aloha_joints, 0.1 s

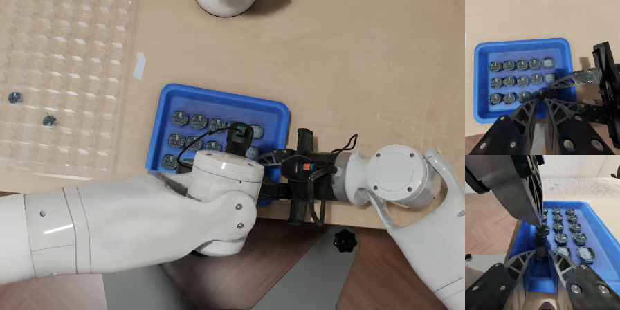R joints -59 -54 38 -74 18 5 55, 420 -28 17, 6 79 -61, 100 -8 0, 25. L joints 13 -64 12 -98 -141 19 65, 415 6 64, 27 -7 -96, -20 -98 2, 8. Camera 296 19 869, 18 -1 -98, 5 -100 2
[0.220, -1.118, 0.217, -1.710, -2.460, 0.333, 1.134, 0.10, -1.023, -0.941, 0.663, -1.296, 0.306, 0.094, 0.955, 0.30]

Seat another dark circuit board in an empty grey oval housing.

[0.228, -1.133, 0.218, -1.703, -2.458, 0.324, 1.136, 0.04, -1.023, -0.941, 0.663, -1.296, 0.306, 0.094, 0.955, 0.25]
